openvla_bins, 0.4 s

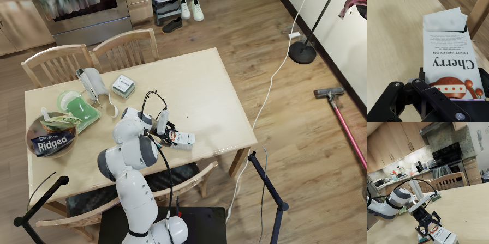R -36 94 1639, 76 41 50, -17 87 -46, 70. Camera 1575, -1 -45 -89

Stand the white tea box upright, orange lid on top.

134 117 104 136 83 151 85
